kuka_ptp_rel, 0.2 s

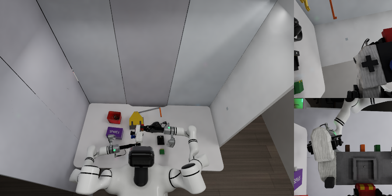R joints 26 107 -86 -53 -59 -88 -14, 340 -19 305, 10 99 3, -3 -3 100, 33. L joints -6 -109 102 54 53 85 -133, 253 21 218, 14 -99 5, -23 2 97, 37. Camera -121 -16 1337, 57 -2 -82, -1 -100 1

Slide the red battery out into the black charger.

R: PTP_REL {A1 0.20, A2 0.02, A3 0.00, A4 0.14, A5 0.01, A6 0.07, A7 0.00}
R: GRIP(0.0)
L: GRIP(0.0)
